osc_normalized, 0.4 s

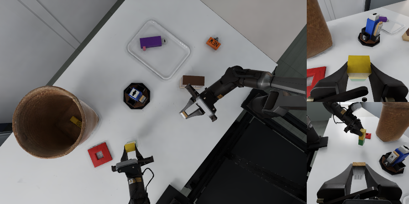R 245 -49 168, 19 85 -49, 98 -21 0, 26. L 326 202 110, 68 -50 -54, -60 -80 -1, 40. Camera 335 44 938, 5 -6 -100, -77 -64 0

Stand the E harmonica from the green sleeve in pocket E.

[0.000, 0.000, 0.000, 0.000, 0.000, 0.000, 1.00, 0.000, 0.000, -0.004, 0.000, 0.000, 0.000, 1.00]
